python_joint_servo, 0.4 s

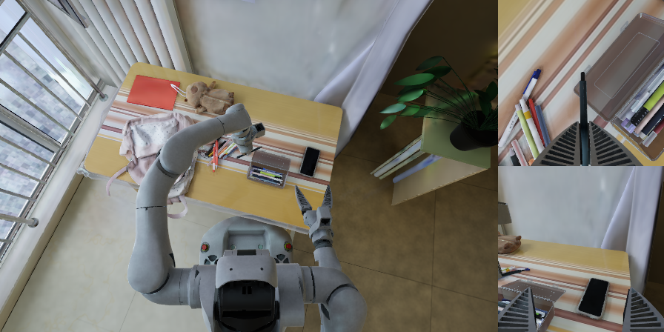R joints -128 3 9 -162 5 -16 6, 335 -265 198, 93 -1 -38, 0 -100 1, 119. L joints -48 5 120 -64 -87 60 -22, 543 -6 72, 4 -10 -99, -91 -43 0, 9. Camera 52 2 1277, 33 -1 -94, -1 -100 1
right.servo_j([-2.238, 0.061, 0.155, -2.835, 0.094, -0.284, 0.099])
right.gripper.move(0.119)
left.servo_j([-0.829, 0.089, 2.086, -1.123, -1.515, 1.044, -0.383])
left.gripper.move(0.009)

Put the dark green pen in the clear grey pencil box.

left.servo_j([-0.889, 0.041, 2.158, -1.244, -1.322, 0.885, -0.576])
left.gripper.move(0.000)
